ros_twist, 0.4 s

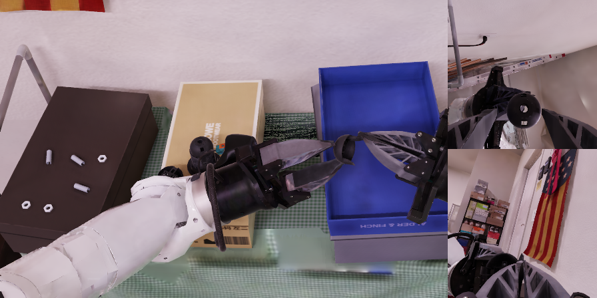R 538 -17 279, 22 92 33, 92 -31 24, 1. L 526 25 266, 19 -92 35, -15 32 93, 51. Camera -2 3 957, 61 18 -78, 11 -98 -14

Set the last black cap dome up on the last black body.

right_twist: {linear: {x: 0.000, y: 0.000, z: 0.000}, angular: {x: 0.00, y: 0.00, z: 0.00}}
right_gripper: {position: 0.000}
left_twist: {linear: {x: 0.005, y: -0.022, z: 0.006}, angular: {x: 0.00, y: 0.01, z: 0.00}}
left_gripper: {position: 0.049}
